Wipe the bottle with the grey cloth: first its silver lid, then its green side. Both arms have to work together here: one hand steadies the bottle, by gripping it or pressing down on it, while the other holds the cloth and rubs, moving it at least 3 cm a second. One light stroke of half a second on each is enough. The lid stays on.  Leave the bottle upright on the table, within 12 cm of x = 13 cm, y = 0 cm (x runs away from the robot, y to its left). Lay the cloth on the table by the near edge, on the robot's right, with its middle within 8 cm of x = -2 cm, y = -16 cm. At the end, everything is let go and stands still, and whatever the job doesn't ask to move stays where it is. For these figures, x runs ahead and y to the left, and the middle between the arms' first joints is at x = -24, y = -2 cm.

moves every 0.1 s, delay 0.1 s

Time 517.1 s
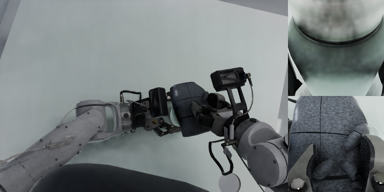C578 R528704294454570554589539526038e613633208 L528731291598518513513500401077e412693233

R497503510
R495504508
R494504507
R496504498
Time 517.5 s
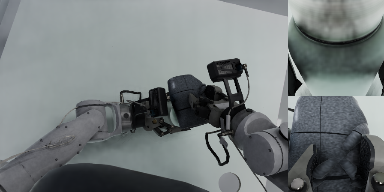C578 R526704298454570554589539526038e613633211 L528731291598518513513500401077e412693233

R500503489
R502504484
R504505483
R506505484
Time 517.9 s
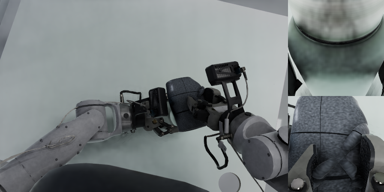C578 R526703294453570555588539526038e613633209 L528731291598518513513500401077e412693233

R506505484
R507505484
R507505485
R519501492497500504490
